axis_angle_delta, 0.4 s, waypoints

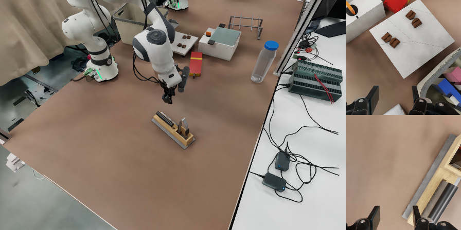R 541 -622 150, 6 11 -99, 24 -97 -9, 50. L 168 95 258, 26 -24 -94, -60 -80 3, 50. Camera 862 -1147 851, -31 50 -81, 88 48 -3

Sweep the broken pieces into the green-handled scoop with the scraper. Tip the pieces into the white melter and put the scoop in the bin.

right position: 1.3 -6.7 -0.9; rotation: -0.18 0.18 -0.97 26.7; gripper: 5.0
left position: -10.5 7.5 -2.9; rotation: 0.10 0.05 0.99 17.0; gripper: 5.0
